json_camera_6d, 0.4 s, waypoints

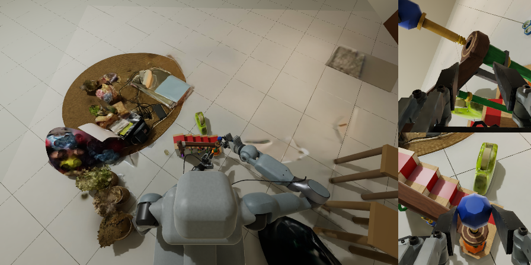R 157 48 1185, -44 -25 86, 81 -53 26, 39. L 104 151 1250, 57 -66 50, 30 73 62, 38. Camera 1453, 2 -41 -91
{"right": {"position": [0.157, 0.048, 1.185], "rotation": [-0.388, -0.812, -0.435, 0.808, -0.527, 0.263], "gripper": 0.039}, "left": {"position": [0.104, 0.151, 1.250], "rotation": [0.766, 0.199, -0.612, 0.303, 0.728, 0.615], "gripper": 0.038}}

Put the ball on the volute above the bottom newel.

{"right": {"position": [0.157, 0.050, 1.190], "rotation": [-0.377, -0.817, -0.436, 0.813, -0.517, 0.267], "gripper": 0.000}, "left": {"position": [0.104, 0.152, 1.250], "rotation": [0.766, 0.197, -0.612, 0.303, 0.728, 0.615], "gripper": 0.039}}
